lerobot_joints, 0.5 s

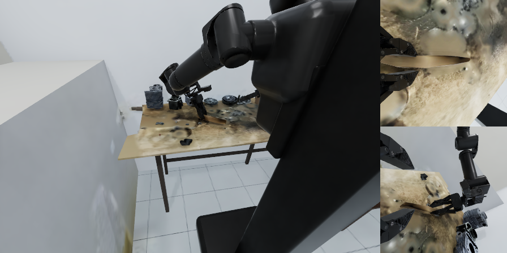R joints -17 -48 29 -109 -52 40 51, 359 -41 185, -3 94 -33, 84 -16 -53, 84. L joints -52 36 -61 -58 -8 -24 -83, 435 182 38, -27 -35 -90, -79 61 0, 31. Camera -447 413 555, 82 -12 -55, -15 -99 0
{"right_j1.pos": -17.2, "right_j2.pos": -47.6, "right_j3.pos": 28.7, "right_j4.pos": -109.1, "right_j5.pos": -51.9, "right_j6.pos": 40.2, "right_j7.pos": 51.2, "right_grip.pos": 82, "left_j1.pos": -52.0, "left_j2.pos": 35.7, "left_j3.pos": -60.7, "left_j4.pos": -58.4, "left_j5.pos": -8.2, "left_j6.pos": -24.5, "left_j7.pos": -82.8, "left_grip.pos": 30}

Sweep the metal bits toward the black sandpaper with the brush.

{"right_j1.pos": -17.2, "right_j2.pos": -47.6, "right_j3.pos": 28.7, "right_j4.pos": -109.1, "right_j5.pos": -51.9, "right_j6.pos": 40.2, "right_j7.pos": 51.2, "right_grip.pos": 83, "left_j1.pos": -51.9, "left_j2.pos": 35.2, "left_j3.pos": -60.8, "left_j4.pos": -57.5, "left_j5.pos": -8.6, "left_j6.pos": -24.8, "left_j7.pos": -82.5, "left_grip.pos": 26}
